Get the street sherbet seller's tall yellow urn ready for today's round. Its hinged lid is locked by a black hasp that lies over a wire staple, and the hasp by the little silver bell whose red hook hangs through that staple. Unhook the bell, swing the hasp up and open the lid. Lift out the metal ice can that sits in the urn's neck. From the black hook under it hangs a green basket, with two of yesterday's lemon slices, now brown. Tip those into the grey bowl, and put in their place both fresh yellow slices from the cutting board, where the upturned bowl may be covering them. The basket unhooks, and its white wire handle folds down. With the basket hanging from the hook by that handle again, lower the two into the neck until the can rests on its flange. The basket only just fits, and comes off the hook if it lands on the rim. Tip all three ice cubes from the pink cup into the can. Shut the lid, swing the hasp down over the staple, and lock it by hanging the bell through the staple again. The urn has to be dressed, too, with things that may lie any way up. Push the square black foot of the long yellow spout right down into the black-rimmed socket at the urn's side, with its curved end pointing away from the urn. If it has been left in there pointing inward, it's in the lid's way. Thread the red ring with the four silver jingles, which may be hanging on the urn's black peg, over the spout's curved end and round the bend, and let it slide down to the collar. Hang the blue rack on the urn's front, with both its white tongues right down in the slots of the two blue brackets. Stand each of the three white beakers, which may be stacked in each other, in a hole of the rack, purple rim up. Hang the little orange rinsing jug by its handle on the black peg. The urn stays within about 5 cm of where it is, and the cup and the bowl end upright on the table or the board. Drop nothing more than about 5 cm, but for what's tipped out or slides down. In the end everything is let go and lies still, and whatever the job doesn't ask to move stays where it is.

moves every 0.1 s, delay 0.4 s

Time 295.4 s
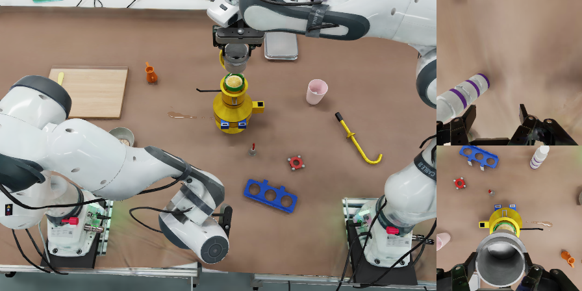C564 R512692420500600501400500500070e616631359 L475768322476584549485546413068e414626319

R501517502
R500523501
R500528501
R500530502
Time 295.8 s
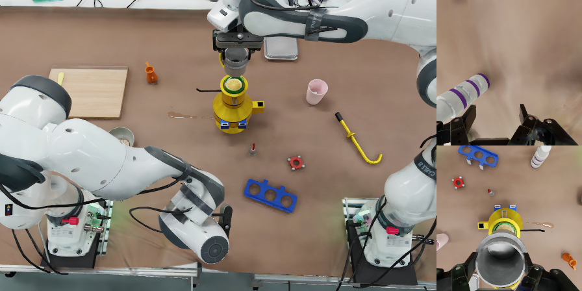C564 R512696420500600500400500499070e617631359 L475768322476584549485546413068e414626319

R501529503
R501525503
R500517504
R499514504
